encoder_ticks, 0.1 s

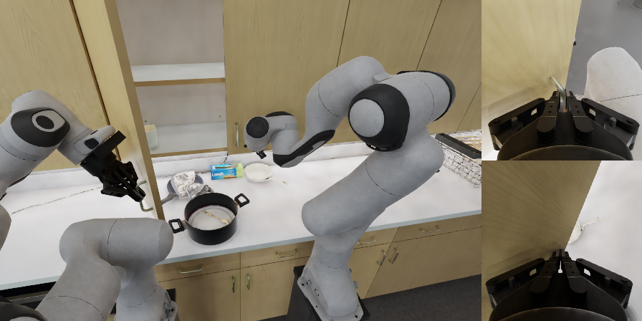R joints 12 -26 8 -156 -77 157 113, 463 -160 358, 74 -19 -65, -67 -39 -64, 1. L joints -9 -80 28 -160 -9 73 53, 124 265 446, -17 -57 -80, -96 28 1, 8. Camera -451 86 889, 83 -16 -53, -19 -98 0
2187,1758,2134,268,1174,3833,3339,1,1942,1137,2372,232,1951,2882,2651,8

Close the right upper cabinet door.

2188,1780,2132,285,1169,3837,3343,0,1942,1137,2375,233,1949,2888,2654,0
